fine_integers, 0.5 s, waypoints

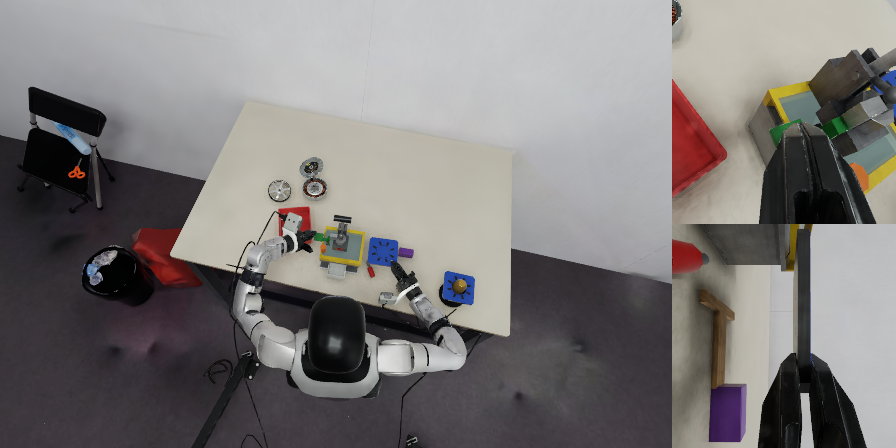R 325 -168 81, 83 55 1, -1 0 100, 7. L 387 95 146, 61 -64 -46, -52 -77 37, 0. Camera -149 8 1193, 48 1 -88, 6 -100 2
32479,-16815,8086,8597,16174,16294,687,38720,9507,14558,22325,-4185,11174,0

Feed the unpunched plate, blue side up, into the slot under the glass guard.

32461,-14685,7903,8609,16285,16376,0,38732,9513,14582,22326,-4184,11175,35
